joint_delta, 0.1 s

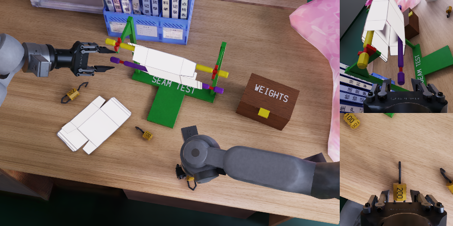R joints 18 67 -78 106 153 -28 67, 374 -7 21, 8 4 -100, 42 -91 0, 43. L joints 18 -21 19 -79 -19 -26 54, 602 273 222, 44 -74 -51, -71 6 -70, 44. Camera 92 -6 1163, 38 8 -92, 21 -98 0

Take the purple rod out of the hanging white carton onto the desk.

R500500500500500500500501 L512500487493508499494501
